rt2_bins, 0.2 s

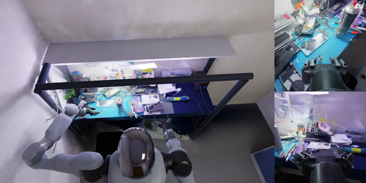R 425 -220 129, 96 15 -24, 16 -99 2, 102. L 515 323 87, 40 -41 -82, -72 -70 0, 49. Camera -133 3 1338, 55 -3 -83, -6 -100 0

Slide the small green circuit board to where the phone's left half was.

1 128 128 128 128 128 128 0 128 128 128 128 128 128 131
